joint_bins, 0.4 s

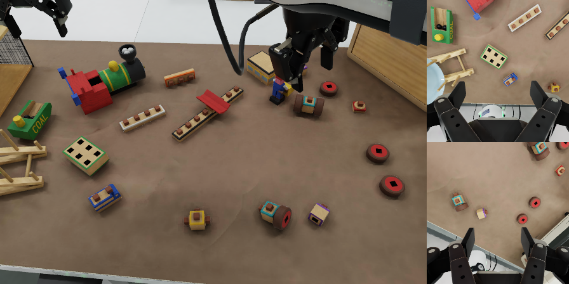R joints 17 -4 19 -99 -12 88 -1, 431 -112 327, 3 -21 -98, 64 -74 18, 64. L joints 1 -8 -3 -101 -3 91 -2, 500 383 344, -3 -2 -100, 5 -100 2, 88. Camera -7 -2 703, 61 9 -79, 9 -100 -4

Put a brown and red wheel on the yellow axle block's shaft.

139 138 140 135 120 120 124 188 128 128 128 128 128 128 128 255
